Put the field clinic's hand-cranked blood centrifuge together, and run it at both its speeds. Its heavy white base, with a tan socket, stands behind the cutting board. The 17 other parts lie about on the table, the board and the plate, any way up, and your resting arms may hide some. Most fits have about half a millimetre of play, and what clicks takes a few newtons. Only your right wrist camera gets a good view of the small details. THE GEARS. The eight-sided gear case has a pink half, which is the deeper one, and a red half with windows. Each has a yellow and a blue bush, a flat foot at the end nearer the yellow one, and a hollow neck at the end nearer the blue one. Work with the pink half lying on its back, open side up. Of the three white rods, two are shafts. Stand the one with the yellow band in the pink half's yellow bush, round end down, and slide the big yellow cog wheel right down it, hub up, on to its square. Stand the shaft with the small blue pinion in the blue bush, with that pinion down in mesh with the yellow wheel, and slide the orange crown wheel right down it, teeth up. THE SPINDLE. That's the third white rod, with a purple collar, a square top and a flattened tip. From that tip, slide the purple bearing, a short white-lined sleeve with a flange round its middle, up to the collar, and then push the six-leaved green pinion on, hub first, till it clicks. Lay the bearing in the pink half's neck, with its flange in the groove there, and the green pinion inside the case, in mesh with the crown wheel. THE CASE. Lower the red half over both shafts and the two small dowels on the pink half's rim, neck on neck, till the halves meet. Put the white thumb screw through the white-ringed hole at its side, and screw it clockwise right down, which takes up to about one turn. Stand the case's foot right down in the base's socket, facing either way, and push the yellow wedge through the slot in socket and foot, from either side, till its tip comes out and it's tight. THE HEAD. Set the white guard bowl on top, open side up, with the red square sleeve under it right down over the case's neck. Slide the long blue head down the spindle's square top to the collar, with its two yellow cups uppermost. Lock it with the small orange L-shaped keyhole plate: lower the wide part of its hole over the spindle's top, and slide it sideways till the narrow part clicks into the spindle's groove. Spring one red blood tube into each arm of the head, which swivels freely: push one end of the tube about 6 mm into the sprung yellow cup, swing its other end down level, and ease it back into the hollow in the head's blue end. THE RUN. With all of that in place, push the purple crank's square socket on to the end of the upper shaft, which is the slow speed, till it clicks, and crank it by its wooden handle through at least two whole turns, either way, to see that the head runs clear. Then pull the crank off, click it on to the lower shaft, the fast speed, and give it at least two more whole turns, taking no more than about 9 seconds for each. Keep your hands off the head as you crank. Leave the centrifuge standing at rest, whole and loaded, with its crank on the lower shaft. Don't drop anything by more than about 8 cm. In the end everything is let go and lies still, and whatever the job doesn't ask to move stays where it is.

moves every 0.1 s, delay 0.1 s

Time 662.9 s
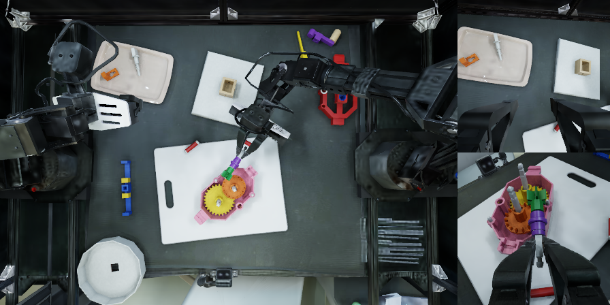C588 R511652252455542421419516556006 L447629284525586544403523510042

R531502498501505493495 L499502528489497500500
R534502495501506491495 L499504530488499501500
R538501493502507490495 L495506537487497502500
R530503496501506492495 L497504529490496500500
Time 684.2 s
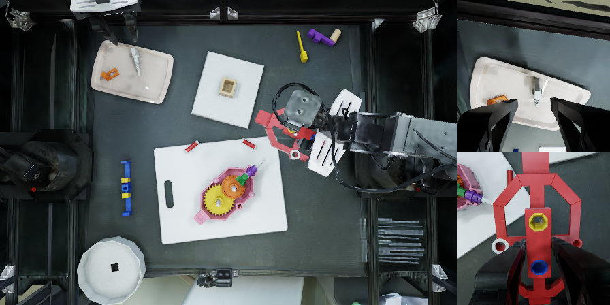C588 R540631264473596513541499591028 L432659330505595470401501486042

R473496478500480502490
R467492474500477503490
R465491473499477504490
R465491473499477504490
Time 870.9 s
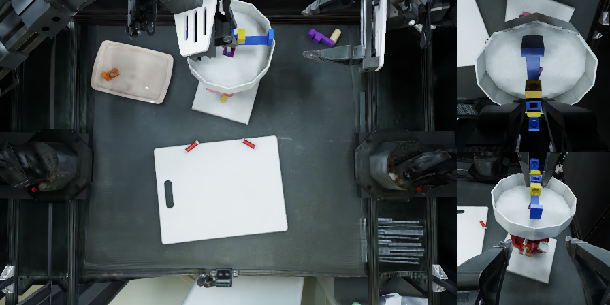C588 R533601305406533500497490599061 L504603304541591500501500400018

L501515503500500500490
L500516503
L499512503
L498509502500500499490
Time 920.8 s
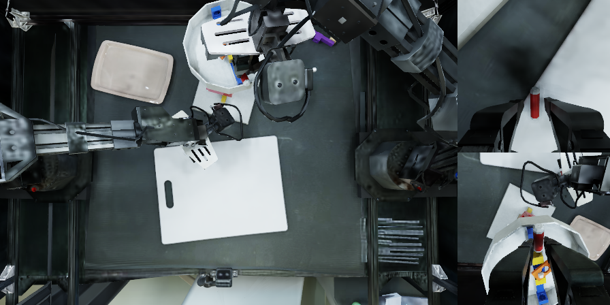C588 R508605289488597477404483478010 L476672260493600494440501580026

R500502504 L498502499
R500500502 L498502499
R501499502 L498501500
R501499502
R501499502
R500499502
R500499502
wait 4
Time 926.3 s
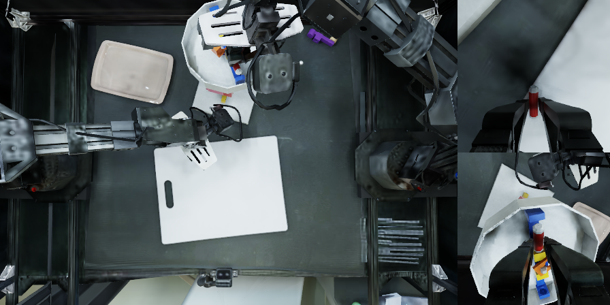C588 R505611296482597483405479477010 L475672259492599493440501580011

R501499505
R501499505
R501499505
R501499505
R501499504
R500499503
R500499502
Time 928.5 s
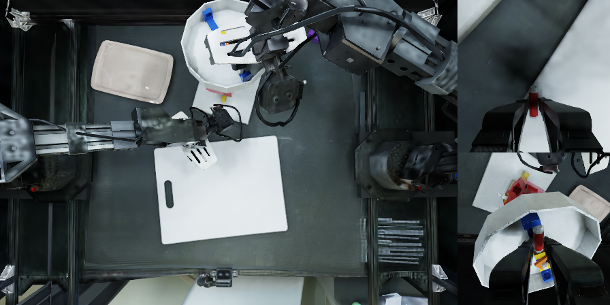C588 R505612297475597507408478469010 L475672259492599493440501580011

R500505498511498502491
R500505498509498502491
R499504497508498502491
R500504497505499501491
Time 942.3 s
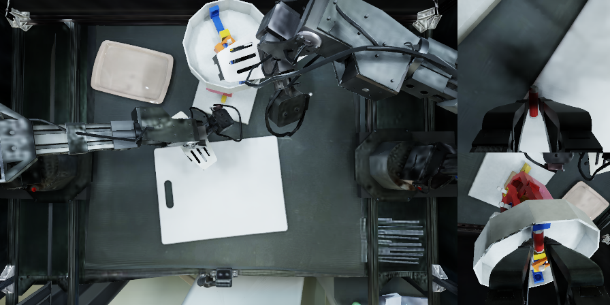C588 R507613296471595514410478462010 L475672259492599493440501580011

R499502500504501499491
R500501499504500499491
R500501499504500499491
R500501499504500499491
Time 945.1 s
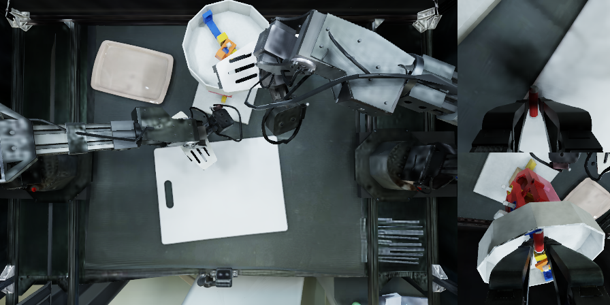C588 R507614295474594521409483463010 L475672259492599493440501580011

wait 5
R500498500
hold
hold
hold
R499498502501500501491
R498498502502499501491
R499498504
R499498504502500501491
R499498504
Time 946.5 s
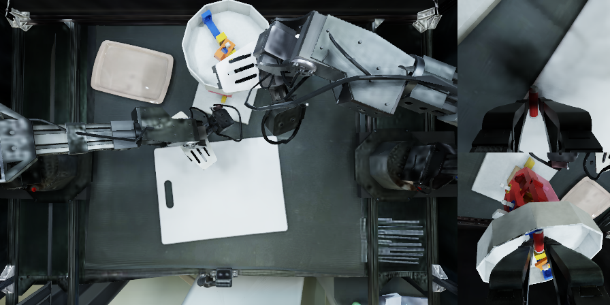C588 R507614295473594522409482463010 L475672259492599493440501580011

R499497505503500501491
R499497505503500501491
R499497504
R499497503
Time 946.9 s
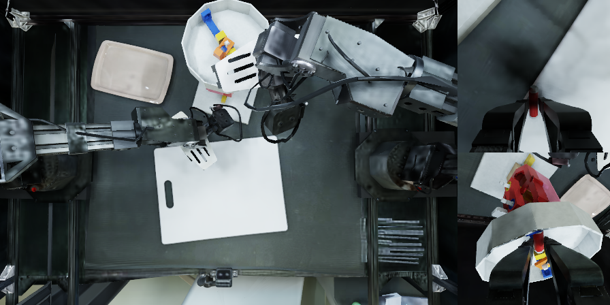C588 R507614296472593524409482462010 L475672259492599493440501580011

R500497502
R500497502
R500497502
R500497502
R500497502
R500497502
R500497502
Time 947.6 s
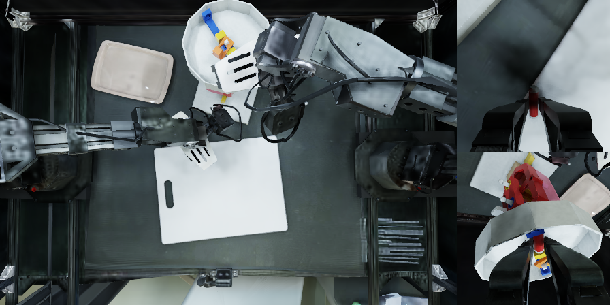C588 R506614296472593524409482462010 L475672259492599493440501580011

R500498502
R499498502
R500498501
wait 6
R500499501501499500491
R500500501501497499491
R500500501502495498491
R501501501502494498491
R500501501502494498491
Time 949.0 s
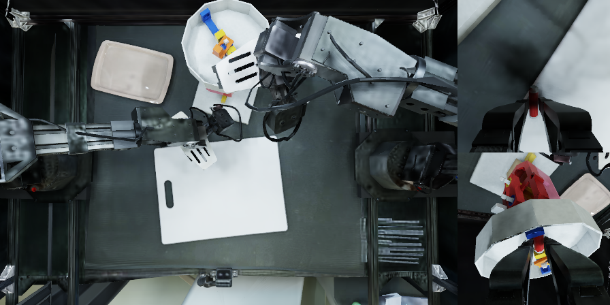C588 R507613296472593525410484459010 L475672259492599493440501580011

R500500501502495498491
R500500501502496498491
hold
hold
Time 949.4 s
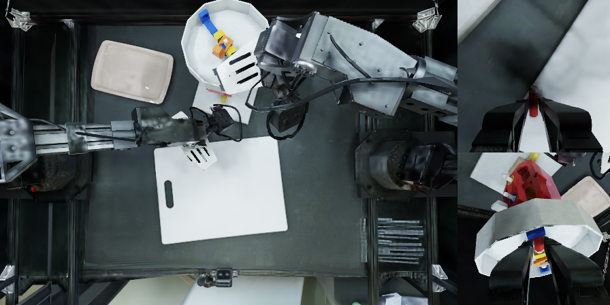C588 R507613297472593526412486454010 L475672259492599493440501580011

hold
hold
hold
hold
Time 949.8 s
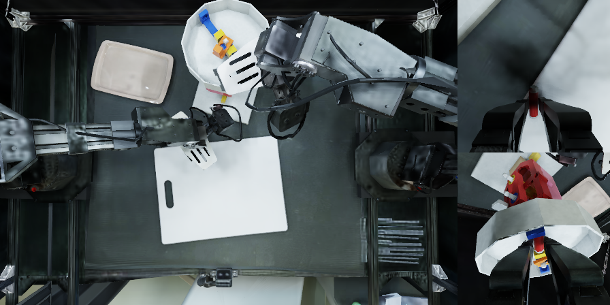C588 R507613297473593526413487453010 L475672259492599493440501580011

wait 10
R500502499
R500502499500498500491
R500502500500497499491
R500503500501496499491
R500503500501497499491
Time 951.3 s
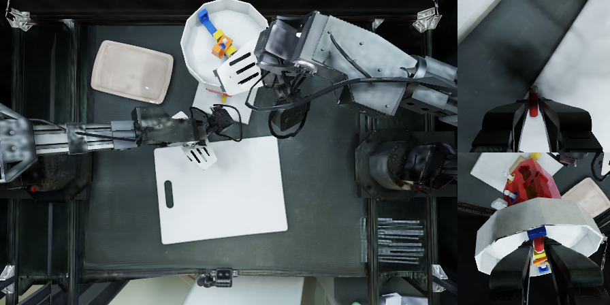C588 R507613297472593526414488451010 L475672259492599493440501580011

R500504500
R500503500500498499491
R500503500
R501504500
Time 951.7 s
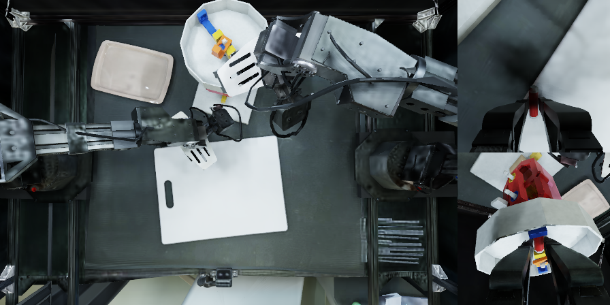C588 R507613297472593526415489448010 L475672259492599493440501580011

R501503500
R501503500
R500502500
R501503500
R501503500
R501503500
R501503500
R501502500
R500502500
R501502501
R501502501
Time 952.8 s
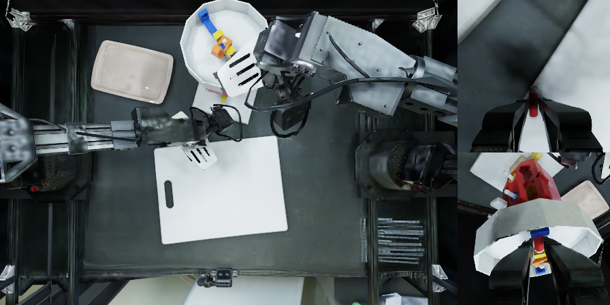C588 R506613297472593526415489448010 L475672259492599493440501580011

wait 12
R500500500
hold
R500501500
hold
R500501499
R500501499
R501501498499500499491
R502501498
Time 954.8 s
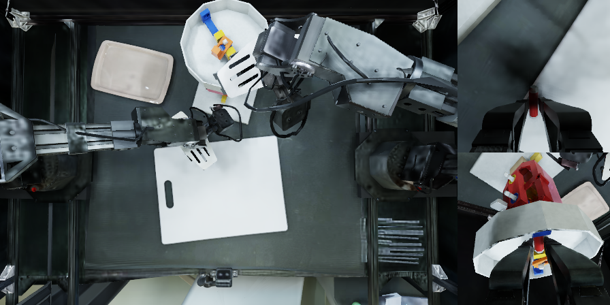C588 R507614297473593525415489448010 L475672259492599493440501580011

R501501498
R501501498
R501501497498500499491
R502502497
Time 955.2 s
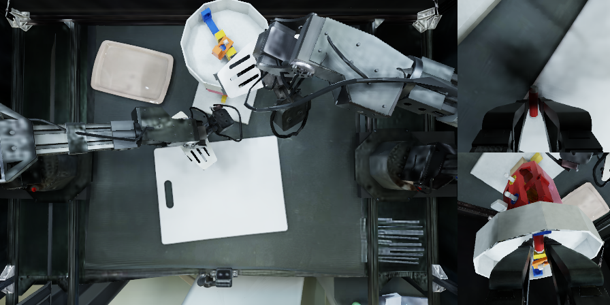C588 R507614296473593525415489448010 L475672259492599493440501580011

R501501497
R501501497
R501501497
R501502498
R501502498
R501502498
R501502499
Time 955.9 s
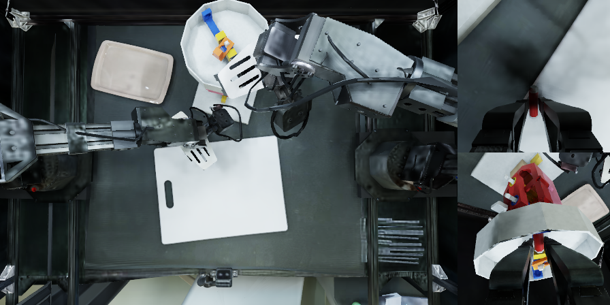C588 R507614296473593524415489448010 L475672259492599493440501580011

R501502499
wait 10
R500500500499501500491
R501501499
R501501498
R501500499499502500491
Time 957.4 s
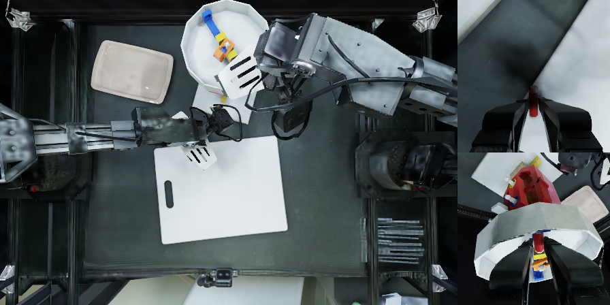C588 R507614295474594523415489448010 L475672259492599493440501580011

R501500498
hold
hold
R500500499499501500514
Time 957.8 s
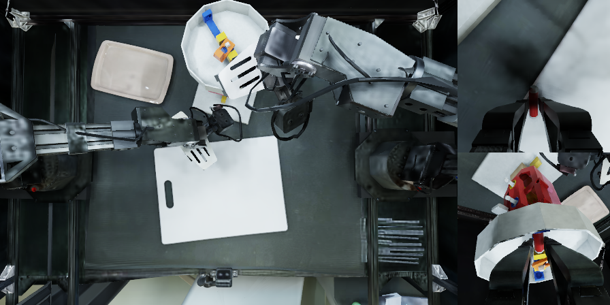C588 R507614295474594523415489449010 L475672259492599493440501580011

hold
hold
R499497502501500501492
R499497502501500501491
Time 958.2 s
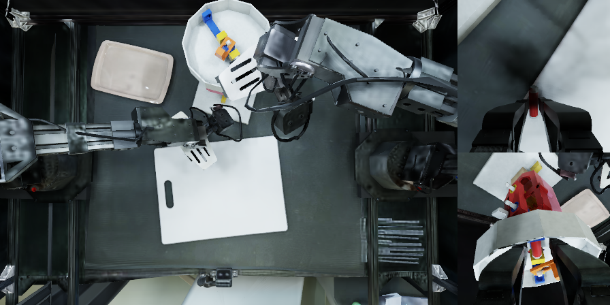C588 R508615294475594522414489450021 L475672259492599493440501580011

R498497501501500501494 L501501502
R499497501
R499497501
R499497502
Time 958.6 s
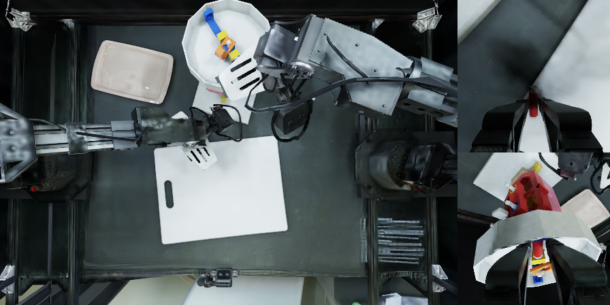C588 R508615294475594521414489450014 L475672259492599493440501580011

R499497502501500501510
R499497501501500501510
R499497501501500501507
R498496501
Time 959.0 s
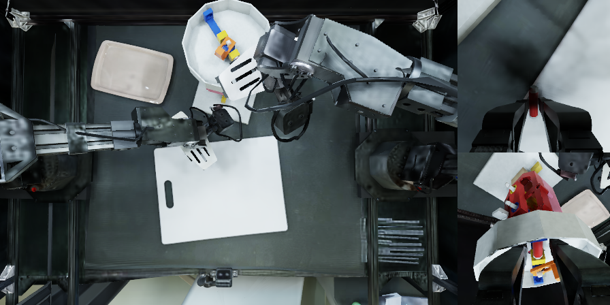C588 R508615294475594521414489450023 L475672259492599493440501580011

R499496502
R499496502
R499496502
R498496501
R498496501
R499496502
R499496502
R499496502
R498496501
R498496501
R498496501
R499496502
R499496502
R499496501
R499496501
R499496501
R499497500
R499497500
R499498500
R499498500
R499498500
R499498500
R499498500
hold
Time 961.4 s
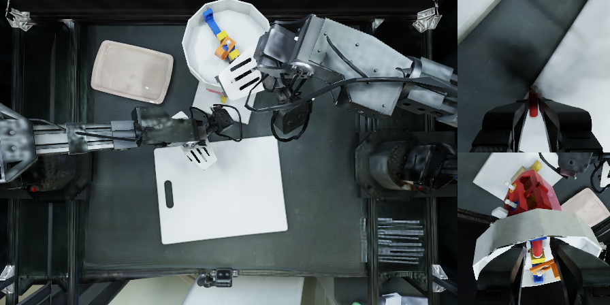C588 R508615295475594522414489450024 L475672259492599493440501580011

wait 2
R501495499 L500495502
R502491499 L500490501
R504481497 L497477499
R505472496 L497465499501498498490
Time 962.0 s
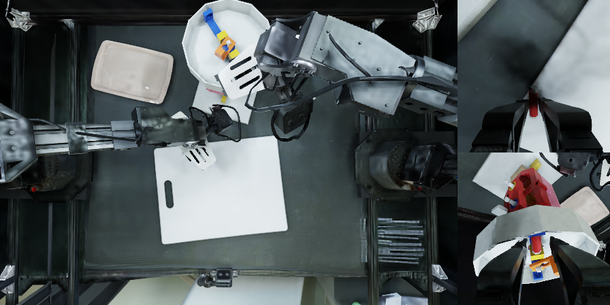C588 R508613295475594522414489450024 L474672259490599492441500580011

R506469495499501502500 L487458496502494495490
R506470495499502502500 L476458494503491494490
R505478495497504504500 L468465494504488493490
R505485496496507505500 L466470496505487493490
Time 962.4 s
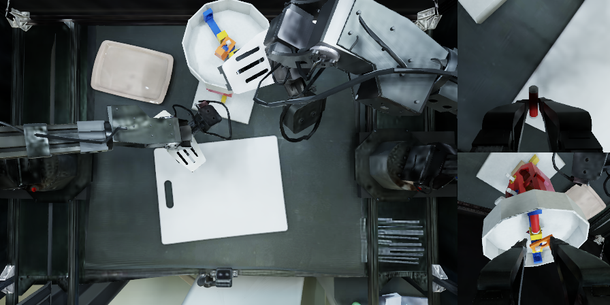C588 R509604294474594522413487452024 L467661258492600494435500576011

R504489498496508506500 L467473498505487493490
R504492499495510507507 L470472501506487493490
R505496501493512508507 L471471505506486494490
R506500502493511507505 L475473506505487494490
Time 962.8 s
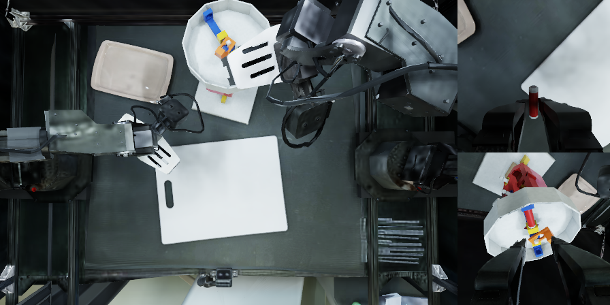C588 R510600292468593520410478462028 L455652257499600500423499563011

R506502502493512507505 L478471511505487494490
R506502502493513508500 L480469515505486494490
R506502501493511507500 L484472515505486495490
R506502501493511507505 L487471520505485495490
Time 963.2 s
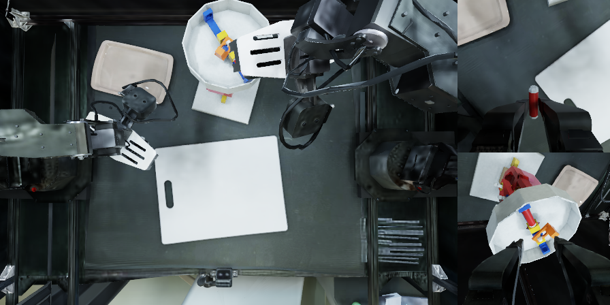C588 R511600292462591517409466477034 L447642260504600506414501551011

R506502501492513507500 L490469524506485495490
R505502501493512506500 L493470525505486495490
R505503501493511506500 L501467527505486494490
R505503501493512507500 L506465530506485493490
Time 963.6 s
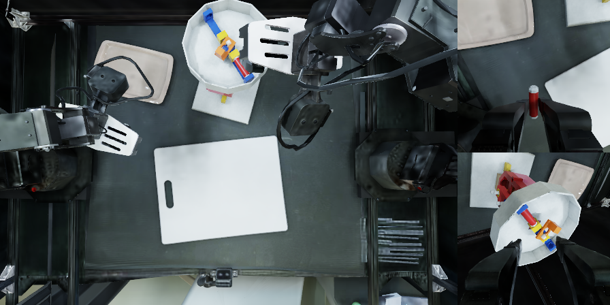C588 R512599292456589516410457493038 L442634266506599512407501537011

R506504501493511507500 L508465531506485493490
R505503501493511507508 L511466533506485494490
R505503501493512507508 L514467534506485494490
R505504502493512507505 L517468536506485494490
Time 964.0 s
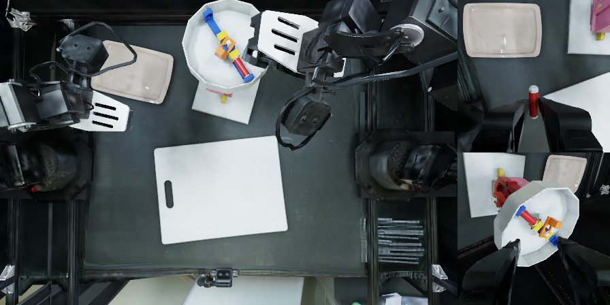C588 R513599292450585516414449508043 L444624275509598519402504521011

R504504501495508504500 L513477525504490495490
R504504501495508504500 L516479525504490495490
R505504501493510505500 L520477529505489495490
R504503502493511507500 L523474534505487495490
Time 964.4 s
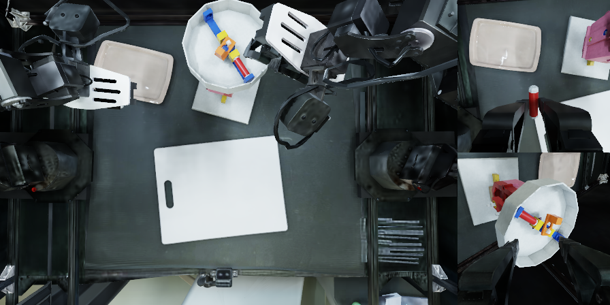C588 R513598292446583516420444520046 L448617284510596525401508509011

R504504502495508505500 L517480527504490496490
R504504501494508505508 L519480526505490495490
R504504501493510505508 L524480529505489495490
R505504502493512506500 L528477533505487494490
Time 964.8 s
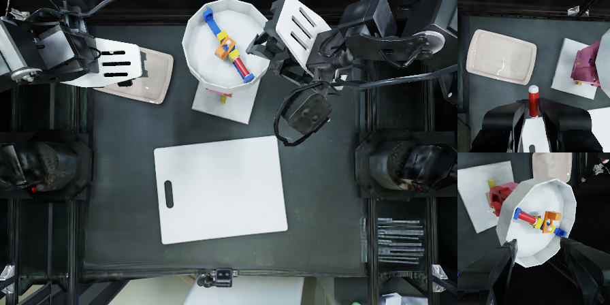C588 R514598292441579517428439533052 L456612293509595530401511496011

R504504501495508504500 L520482525504491495490
R503505501495508505500 L521483525505491496490
R504505502493510506500 L526482528505490495490
R504505503493512507500 L531481531505488495490
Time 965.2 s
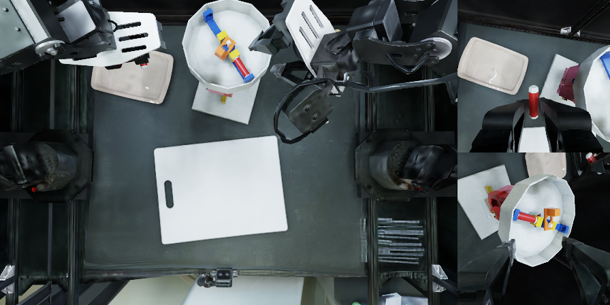C588 R515598292438577518434437542053 L462609300509594534402514488011

R504504502495508504500 L521484524504491495490
R503505502495508504508 L522486523505491496490
R504506501493510505508 L527485526505489495490
R504505502493511506500 L532485530506488494490
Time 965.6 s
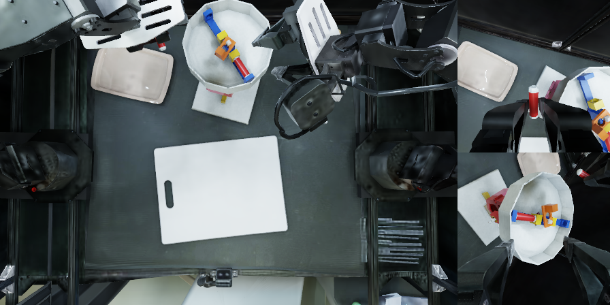C588 R516597292435573521444436552058 L471606308507592539404517478011

R503505502495508504500 L522486522505492495490
R503504502494509505500 L524487521505492495490
R504506502493510505500 L527487522505490495490
R504506502494511506500 L528488523505490495490
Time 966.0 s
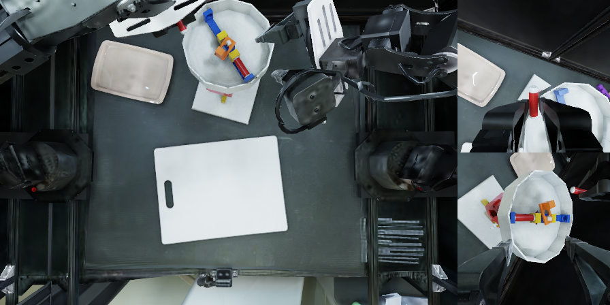C588 R516597292432569523456436563060 L482605315505590543408521468011

R503506502495508504500 L520489517504493496490
R503505501494509505500 L517491511503495496490
R503505501493511506500 L515494508503495496490
R503506501494510506500 L515494506503496496490
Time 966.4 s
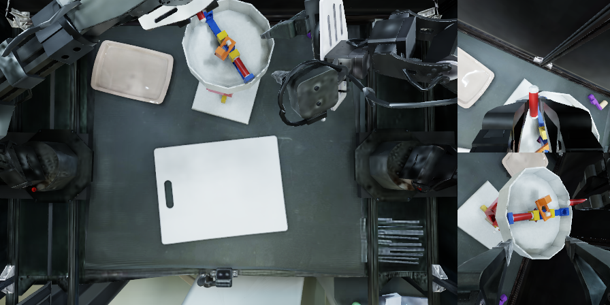C588 R517597293430566527468437571060 L488606319504589545410523462011

R503505500493512507500 L511495502503498496490
R503505499492513508500 L507495498503499496490
R502505498494510506500 L505494497503499496490
R502506499494510506500 L503492498502500497490
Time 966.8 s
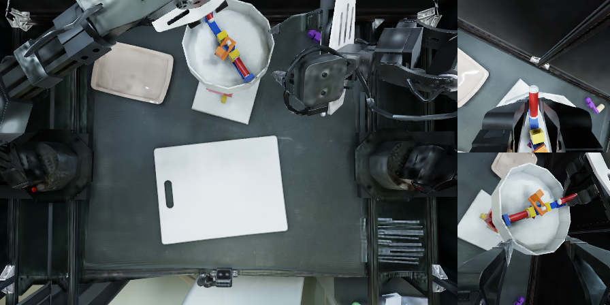C588 R519596294428562532485441580060 L491609320503589546412524460011

R503506499492513508500 L501489499502500497490
R504505500491515510500 L500488500502500497490
R504505499491516510500 L500488500502500497490
R504506500491516510500 L500489500502500497490
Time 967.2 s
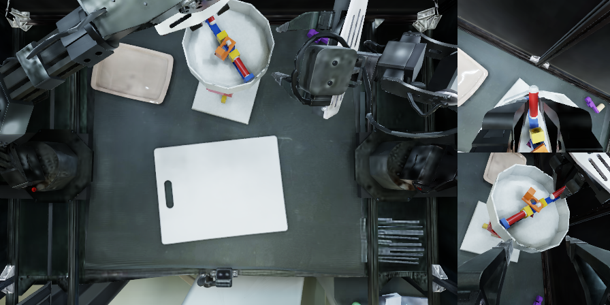C588 R520596294428557539507450586060 L491609320504588546412525460011

R503506499491515509500 L499489500502499497490
R503506499493513508500 L499488500502499497490
R503505500495511506500 L500487500502500497490
R501507499498505502500 L500487500502500497490
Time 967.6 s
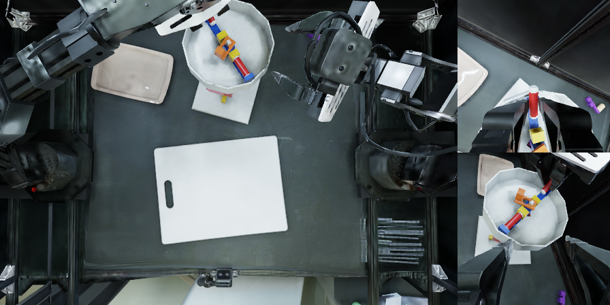C588 R521595294429552547530462588060 L491610320503589546412524460011

R500507499 L500487500502500497490
R499507500 L499487500502499497490
R499507499 L499487500502499497490
R499507499 L500487500502500497490
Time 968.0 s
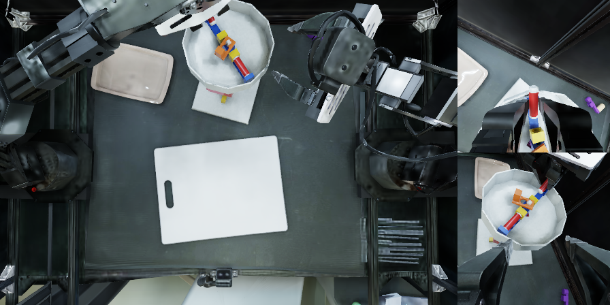C588 R522595294429551548533463587060 L491610320503589546412524460011

R499507499 L499487500502500498490
R499507499 L500487500502500497490
R499507499 L500487500502500497490
R499507499 L500487500502500497490
R499507499 L500487500502500497490
R499507499 L500487500502500497490
R499506499 L500487500502500497490
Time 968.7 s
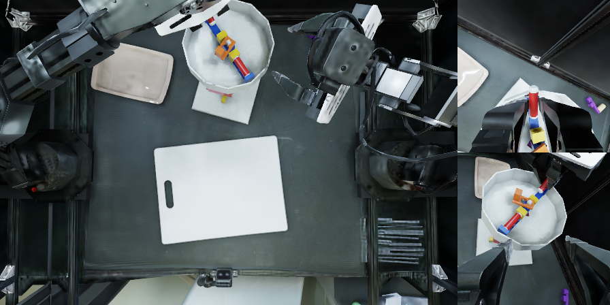C588 R522595294429551548533463587060 L491610320503589546412524460011

R499505499 L500487500502500497490
R498503499 L500487500502500497490
R498503499 L500487500502500497490
R499504500 L500489500502500497490
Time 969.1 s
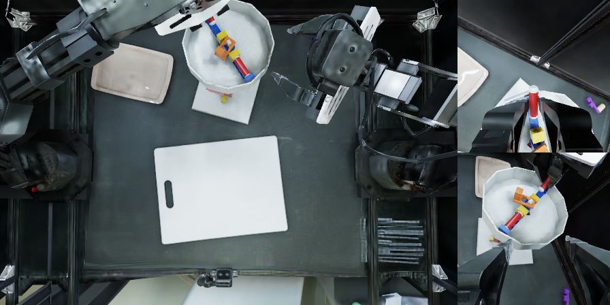C588 R522596294429552548533463587060 L491609320504588547412525460011

R499503501 L500491500
R499504501 L500493500
R499503501 L500495500
R499503501 L500495500
